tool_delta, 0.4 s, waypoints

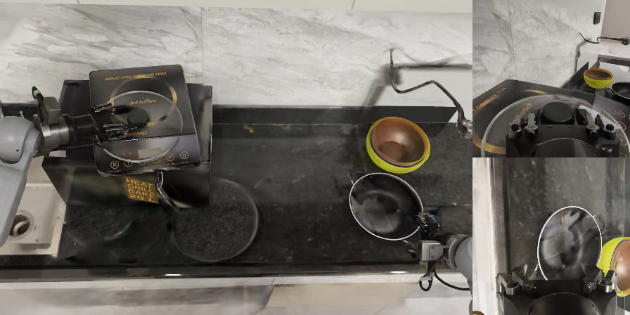R 522 1083 451, -5 85 53, -2 -53 85, 86. L -199 904 678, 79 35 50, 54 -1 -84, 52. Camera 1250, 4 85 53, 100 -5 0

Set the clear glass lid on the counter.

R500500500500500500501 L547503483499502501481
